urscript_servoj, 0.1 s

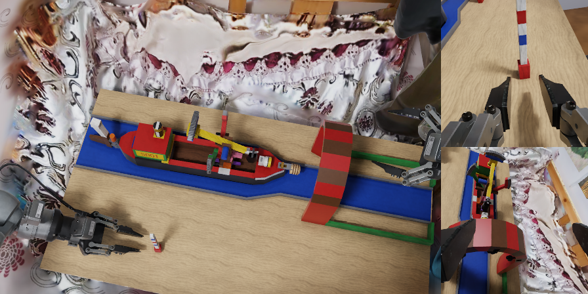R joints 70 4 -97 106 54 -3 -49, 492 -212 470, 47 73 -50, 87 -26 43, 91. L joints -6 -24 81 -70 -66 -40 73, 365 248 166, -8 -91 -42, -100 10 0, 28. Camera 106 59 1290, 40 1 -92, 3 -100 0
servoj([1.2200, 0.0784, -1.6999, 1.8475, 0.9375, -0.0559, -0.8547]) # right
rq_move(24) # right
servoj([-0.0967, -0.4213, 1.4100, -1.2191, -1.1535, -0.7018, 1.2713]) # left
rq_move(184) # left

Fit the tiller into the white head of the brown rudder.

rq_move(23) # right
servoj([-0.0547, -0.4589, 1.4051, -1.1652, -1.2201, -0.7475, 1.3107]) # left
rq_move(188) # left
